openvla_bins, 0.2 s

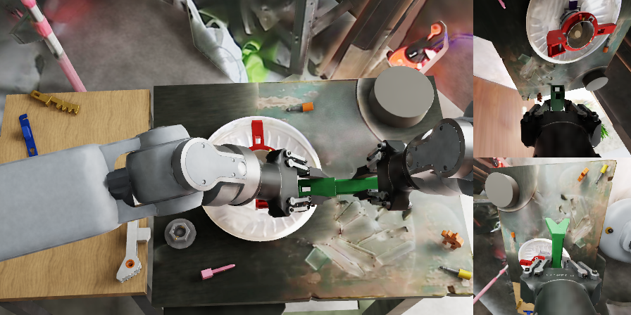R 179 43 842, -26 19 95, 2 98 -19, 22. L 131 46 854, 70 11 71, -3 -98 18, 28. Camera 959, 0 -44 -90

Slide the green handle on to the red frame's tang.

128 128 128 128 128 128 0 128 128 128 128 128 128 0
